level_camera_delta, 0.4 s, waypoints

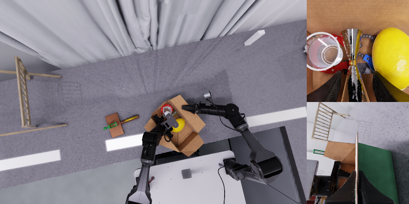R 164 752 32, -96 26 10, 28 93 26, 3. L 79 813 -48, 38 88 29, 62 -1 -79, 46. Camera 867, 0 100 8, 100 0 0

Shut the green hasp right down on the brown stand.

R498505494498497501497 L487417493512491502501
